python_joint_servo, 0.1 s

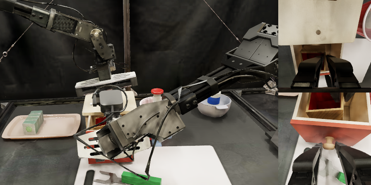R joints 17 49 -30 -48 86 112, -7 74 56, 76 9 -64, 11 -99 0, 23. L joints 11 8 14 -4 59 -77, 64 61 107, -4 -18 -98, 0 -98 18, 4. Camera -585 74 441, 92 -11 -37, -12 -99 0
right.servo_j([0.299, 0.856, -0.532, -0.835, 1.507, 1.947])
right.gripper.move(0.023)
left.servo_j([0.195, 0.135, 0.243, -0.069, 1.023, -1.344])
left.gripper.move(0.004)

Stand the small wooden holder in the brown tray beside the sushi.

right.servo_j([0.301, 0.856, -0.526, -0.832, 1.504, 1.954])
right.gripper.move(0.009)
left.servo_j([0.199, 0.085, 0.143, -0.059, 1.160, -1.360])
left.gripper.move(0.000)
